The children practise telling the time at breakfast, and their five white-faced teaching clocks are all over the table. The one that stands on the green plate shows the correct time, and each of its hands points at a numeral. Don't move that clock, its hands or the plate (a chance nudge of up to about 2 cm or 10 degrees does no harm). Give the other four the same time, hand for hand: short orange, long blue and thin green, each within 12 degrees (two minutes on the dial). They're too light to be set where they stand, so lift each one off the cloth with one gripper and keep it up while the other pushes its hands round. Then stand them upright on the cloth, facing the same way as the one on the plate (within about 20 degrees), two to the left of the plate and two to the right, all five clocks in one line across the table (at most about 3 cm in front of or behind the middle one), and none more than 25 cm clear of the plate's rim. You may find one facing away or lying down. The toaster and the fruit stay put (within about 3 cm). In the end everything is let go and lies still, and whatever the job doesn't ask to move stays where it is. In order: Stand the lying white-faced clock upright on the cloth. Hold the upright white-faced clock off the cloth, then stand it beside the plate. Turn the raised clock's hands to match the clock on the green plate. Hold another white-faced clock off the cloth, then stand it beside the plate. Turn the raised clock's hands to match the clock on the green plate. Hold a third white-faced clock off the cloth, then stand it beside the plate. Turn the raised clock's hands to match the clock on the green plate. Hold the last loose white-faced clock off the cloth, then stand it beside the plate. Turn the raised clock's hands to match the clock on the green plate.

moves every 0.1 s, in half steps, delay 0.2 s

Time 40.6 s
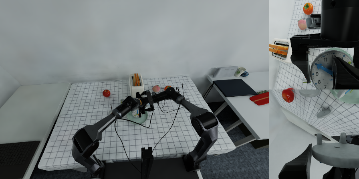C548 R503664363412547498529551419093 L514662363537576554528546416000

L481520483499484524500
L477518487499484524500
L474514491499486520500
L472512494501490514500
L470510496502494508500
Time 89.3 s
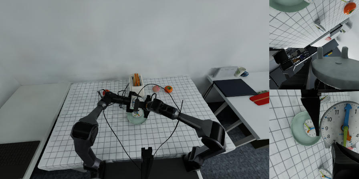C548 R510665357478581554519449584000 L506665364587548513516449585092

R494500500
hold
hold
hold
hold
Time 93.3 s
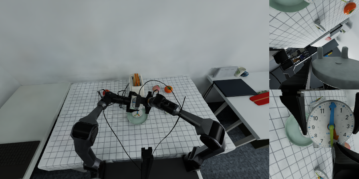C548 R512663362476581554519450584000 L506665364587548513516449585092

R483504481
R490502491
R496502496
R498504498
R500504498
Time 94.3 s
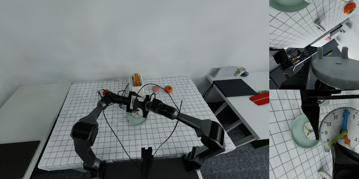C548 R508665358476580555520449584000 L506665364587548513516449585092

R502504500
R502504498
hold
hold
hold
hold
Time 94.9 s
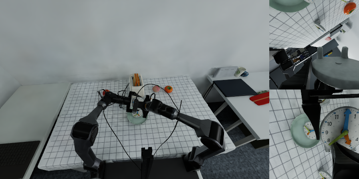C548 R508665358476580555519449584000 L506665364587548513516449585092

R494502498
R490504493
R492504496
R494502498
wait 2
R504484492
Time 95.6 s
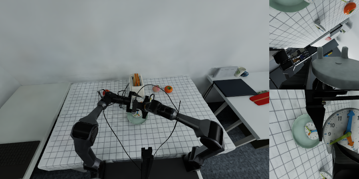C548 R507666357477581555519449584000 L506665364587548513516449585092

R511468485
R513466485
R511464489
R526470501505488520500
R543474514510476539500
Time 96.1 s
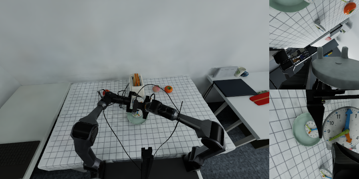C548 R508664355478581554520449584000 L506665364587548513516449585092

R545480525511470547500
R534484530513470547500
R515486521512480533500
R503484512509490521500
R498484506507498510500
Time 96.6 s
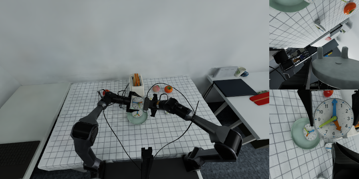C548 R517662358454572551518451585000 L506665364587548513516449585092

R500486504506500506500
R502488504504500506500
R500488504504500504500
R500490504
R500492502
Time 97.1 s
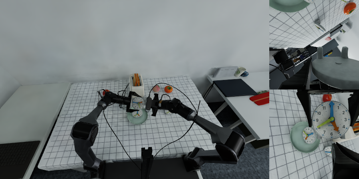C548 R516661359448569551518451585000 L506665364587548513516449585092

R500494502
hold
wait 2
R518502499 L496504500502500502490
R536504496 L492508502504502504490
R549512511490506499540 L462538506515508523490
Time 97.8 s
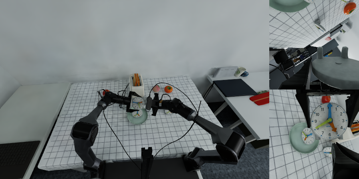C548 R517660359448568552519450584000 L506665364587548513516449585092

R553520527480512501540 L431566510528514540490
R530542570458528500540 L387592514539524560490
R502558604440538497540 L359606514544530575490
R493586628430554494540 L337592513542538580490
R501610632428562492539 L323572510539542584490
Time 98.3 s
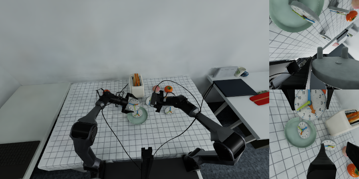C548 R524662368452572550528459587053 L495674365577563513534443574092

R521632625431570488522 L313540508535546584490
R536646616435576484508 L308518503531550584490
R541632584447566483500 L306512499524550581490
R543612558457556484500 L308516495518550581490
R531568526473534488500 L332548493506546568490
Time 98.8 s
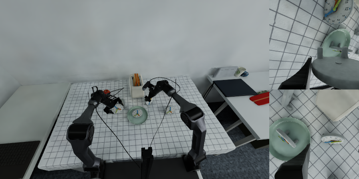C548 R525685396474592529565494576100 L459686366538592514581460544092

R518534507484518493500 L354578492499542558490
R510514495492506496500 L400608492490530539490
R506506494496502496500 L436628496485520525490
R506506492496502496500 L466618500483510513490
R504506492496500496500 L480600501486506505490
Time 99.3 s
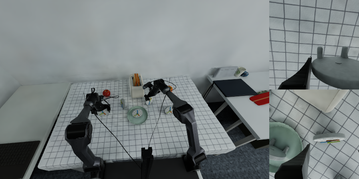C548 R529696402483596521578500562100 L431698363504600509598494518092

R504506492496500496500 L486572501490504503490
R504506492 L488552501492504504490
R502506494 L490534501496502504490
R500504496 L490522501
R498504496 L490514503
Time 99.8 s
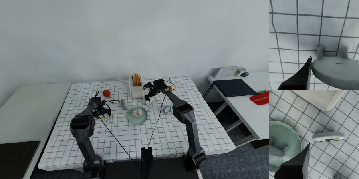C548 R530696402485597520579499562100 L429714362503600499599497516092

R498502498 L490510501
L490510501
L490510501
L490510501
L492510500
L494508500
L496508500
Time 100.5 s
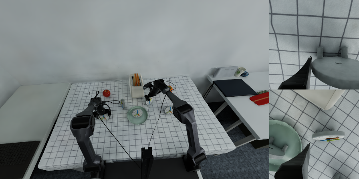C548 R530696401486597519579499562100 L428715363502600499599498515092

L496508500
L496508500
R498508502498502500500 L496508500498502502514
R496516504 L496508500498502502508
R494534508496502500500 L496506498500502502506
R491546510496500498500 L500494498
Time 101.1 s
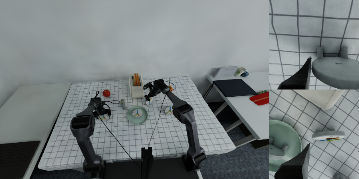C548 R530697401486597519579500561100 L428716363502600499599499515096

R489552513496500498500 L502476500504500498500
R487554515496500500500 L504462502506500498500
R487548515 L504432502512500499500
R487542515500500500500 L504408502518500499500
R487532515 L504398502520500499500
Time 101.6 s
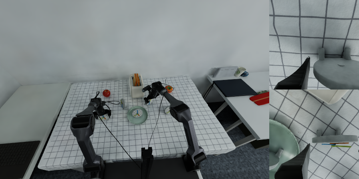C548 R530708401488599513579501561100 L427715363500600500599500514098

R487528513 L504400500520500501500
R491514514 L504428500512500499500
R493504514 L506454500508500498500
R493498512 L506474500
R493496512 L506480500
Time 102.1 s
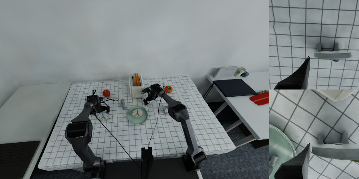C548 R529715402489599511579502561100 L427701364499599511599499514098

R493496510 L506482498
R493494510 L506482498
R496496508 L504484500
R498496506 L504490500
R498496504 L504494502
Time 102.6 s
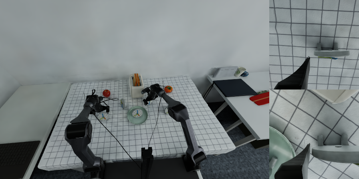C548 R528715403489599512579502561100 L427699364499599512599499514098

L504498502
hold
hold
hold
hold
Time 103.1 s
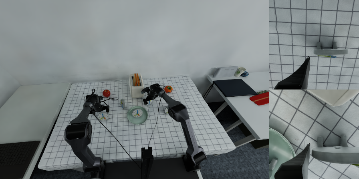C548 R528715404488598513579501561100 L427698363500599512599499514098

R500502498498500500479
R502502498498500500479
R502502498498500500487
R502502498498500500487
R500502496498500500487
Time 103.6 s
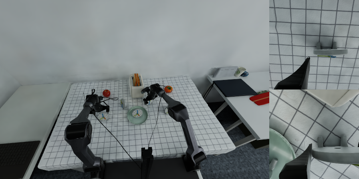C548 R528714404488598513579501561092 L427698363500599512599499514098

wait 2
R502488496500500500490
R502474496
R502430492506502504490 L502498500
R501384490512504509490 L504496500502502500500
R483350475509520525490 L530482506510522503460
R466342456502536536490 L556468509518542503460
R446376431481556551490 L594450507532570506460
R433414414467566558490 L616440502540586506460
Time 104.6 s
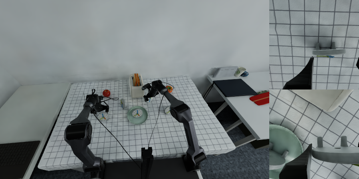C548 R527698402483597518582504557092 L429696364500599515600499508075

R429452406455574562490 L629432493545596511460
R427470408449576561490 L631428487547598511464
R433460416449578561490 L630426473551596513480
R438446420449580561490 L626424463553594515500
R446432425445580559490 L621422451557592515500
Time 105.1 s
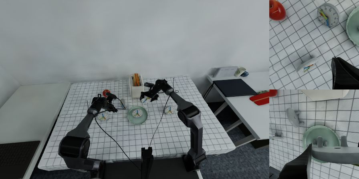C548 R515684384456589508590544506092 L454682365513591540586510450001

R452424429443578557490 L617420444559590515500
R460424434439574553490 L609432450551574513500
R467426436437570551490 L600442460545560511500
R477440451448556541490 L587466483528536506500
R484454465460542532490 L576484502516518505500
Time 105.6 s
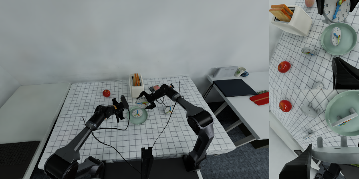C548 R506672369430571506555559441092 L479665355537574556540542419000

R491472483479526519490 L553494513508506504500
R494482496491514510490 L537498516
R498490502498506506490 L519500513
R500492502 L510502509
R500492502 L504502506
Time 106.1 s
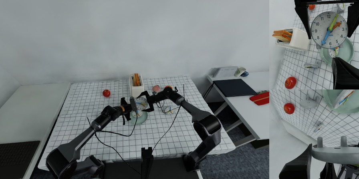C548 R503666363422562508531550419092 L492661354542570558529550419000

R498492500 L504502506
R500494500 L504502506
R500496502 L504502506
L502502506
hold
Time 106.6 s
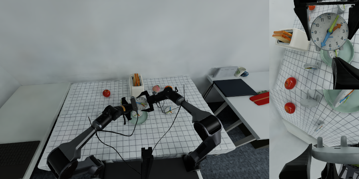C548 R503665363421561508530550419092 L493661355542570558529550419000

hold
hold
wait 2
L528490510496498500500
L557480521492496502500
L571474524490496501500
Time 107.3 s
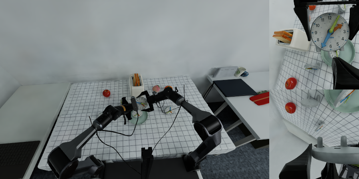C548 R503665363421560509530551419092 L494661356542569559529551419000

L569478522488494503500
L559484517490494503500
L551488515490494503500
L529500512492496504500
L514510509494498504500
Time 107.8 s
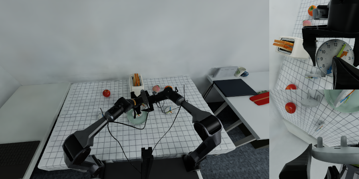C548 R503665363421560509530551419092 L508656362540572557532547418000

L507524512
L509530517
L505522514
L501512510
L500504506
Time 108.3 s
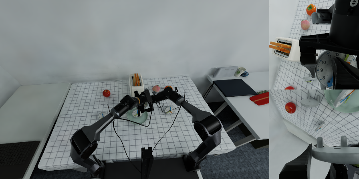C548 R503665363421560509530551419092 L513659364538574555531545417000

L498504506
L500508500
L504512494
L505516486
L503522480
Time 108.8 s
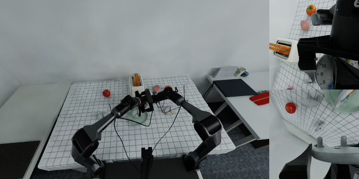C548 R503665363421560509529551419092 L514660365539574555532546417000

L497526476498498506500
L493526474497494512500
R500496500 L485526475495488520500
R500496500 L479528475494484528500
L471526478494482528500
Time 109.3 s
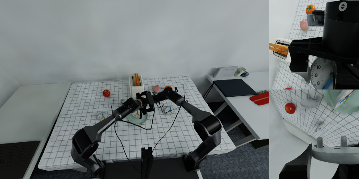C548 R503665363421561509530550419092 L515662362537574557532547418000

L469522482495482526500
L465518486495488518500
L464516490497492512500
L468512492498496508500
L468510492498496506500
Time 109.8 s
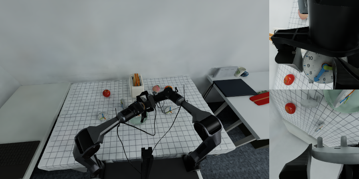C548 R503665363421561509530550419092 L511665359521579558533550420000

L474508495498498504500
L478506495
L482504497
L484504497
L484504497
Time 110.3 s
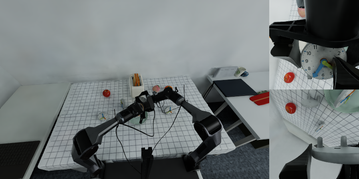C548 R503665363421560509529551419092 L509666358520579558533550420000

L484504497
L488504499
L492502500
L496502500
L496502500
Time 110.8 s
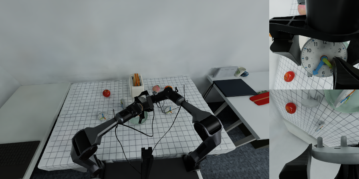C548 R503665363421560509529551419092 L508666358520579558533550420000

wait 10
L498502500
L494502500
L494502500
hold
L501484488
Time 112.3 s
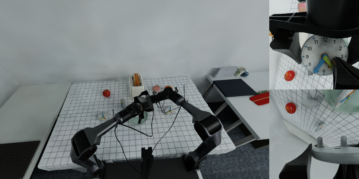C548 R503665363421560509529551419092 L507666358519580558532550420000

L503468476
L505464476
L511462481
L515470489502502494500
L514478495
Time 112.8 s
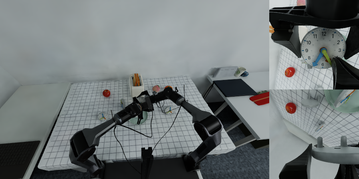C548 R503665363421560509529551419092 L505664355516581557532550420000

L492482504502502494500
L469484512502502494500
L459486516504502496500
L461488516504504496500
L485494513504504494500
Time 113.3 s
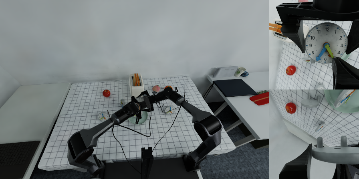C548 R503665363421560509529551419092 L501662356516581557533550420000

L501498512502504494500
L513508515502504492500
L517514519502504494500
L517514515502502494500
L517510511
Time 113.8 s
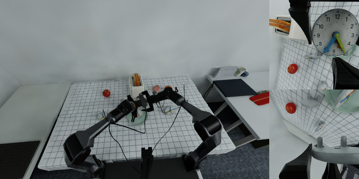C548 R503665363421560509529551419092 L496663359516581557532550420000

L515496519
L514484531
L522476537
L530470536
L532474530
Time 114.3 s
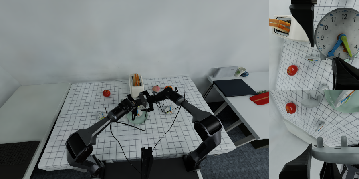C548 R503665363421560509529551419092 L496664362517581557533550420000

L533476528
L537478524
L539480520
L543482514
L548486509
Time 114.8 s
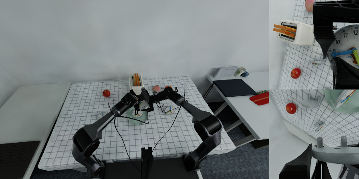C548 R503665363421560510529551419092 L501660368517580557533550420000

L550490501503510490500
L550494497503514480500
L550496493503518474500
L551498487504520470500
L541498488505516476500
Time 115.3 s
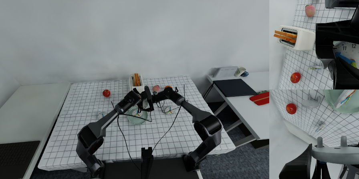C548 R503665364421560510529551419092 L507659369522580557533549419000

L531496488505512480500
L522494493503506488500
L516494497502504492500
L512492499502502494500
L512492501502502494500
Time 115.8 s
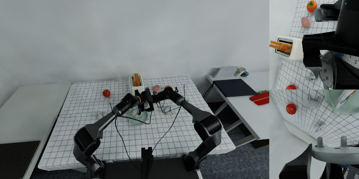C548 R503665364421560510529551419092 L512659367535576555531546417000

L512492501502502494500
L512492501502502494500
L510494501
L508494500
L504496500
hold
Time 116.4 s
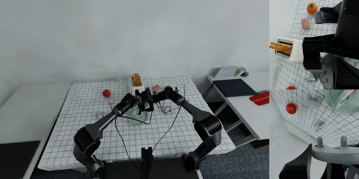C548 R503665364421560510529551419092 L513659367537575555531546417000

hold
L493484490500498502500
L483470479
L479466481500496504500
L483468483
L488478491
L492486496
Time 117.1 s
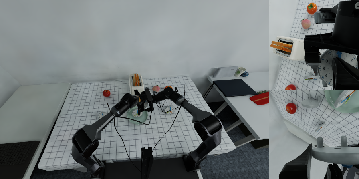C548 R503665363421560510529551419092 L512656365536575555532545417000

L484512471501492512500
L473534442501484522500
L468550434499482526500
L465554442499482526500
L474538470501486516500
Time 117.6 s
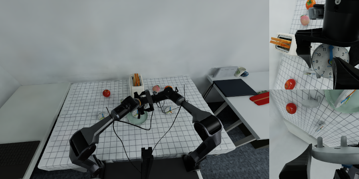C548 R503665363421560510529551419092 L510658358530578556532547418000

L482522493502490508500
L489514509502494504500
L495516516
L497514516
L497514514
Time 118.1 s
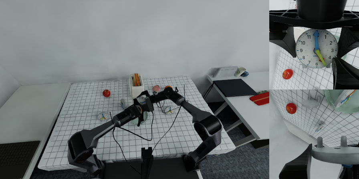C548 R503665363421560510529551419092 L506665353520580556533549419000

L481508513
L467504514
L459498520
L459488524
L466482528
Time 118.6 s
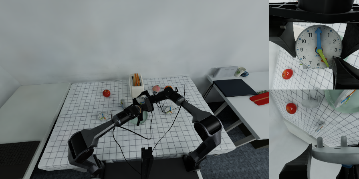C548 R503665363421560510529551419092 L504667355519580557533549420000

L472480529
L484474533
L494470536
L502478530
L505490520
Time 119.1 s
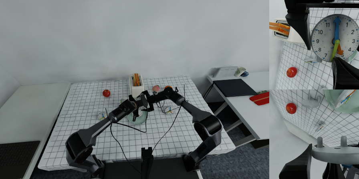C548 R503665363421560510529551419092 L499663361519580558533550420000

L501500510
L498502506
L496502504
L496502504
L496502504
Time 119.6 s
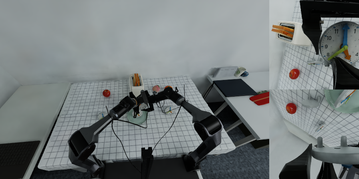C548 R503665363421560510529551419092 L500661364520579558532550420000

L496502502
L496502502
hold
hold
hold
hold
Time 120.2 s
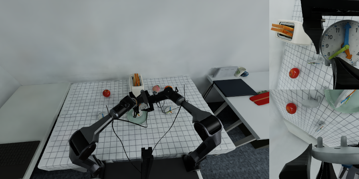C548 R503665363421560510529551419092 L499661364518580557533550420000

L504498506
L507496510
L506496508
L502498504
hold
hold
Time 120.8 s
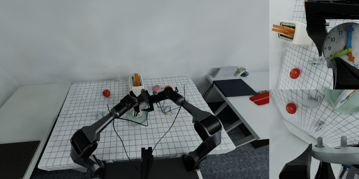C548 R503665363421560510529551419092 L500661365518580557533550420000

L499488486
L495476474
L493474474
L495472476
L488488467509512480500
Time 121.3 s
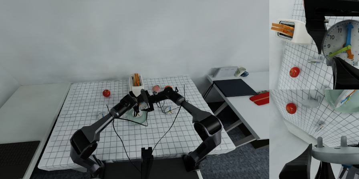C548 R503665363421560510529551419092 L499660364517581556532550419000

L478504457516524463500
L478518459521528455500
L484522471520528457500
L495510484516518471500
L500498494511510485500
